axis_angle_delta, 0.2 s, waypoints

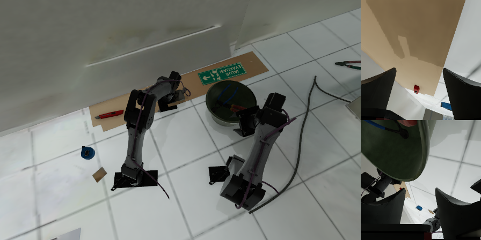R 179 -237 208, 48 14 -86, -84 -21 -50, 56. L 417 123 26, 25 25 -94, -92 -25 -31, 87. Camera -173 11 945, 46 -1 -89, -6 -100 -2

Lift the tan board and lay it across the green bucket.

right position: 0.0 0.0 0.0; gripper: 5.6
left position: 2.3 1.0 -0.3; rotation: -0.29 -0.82 0.49 1.3
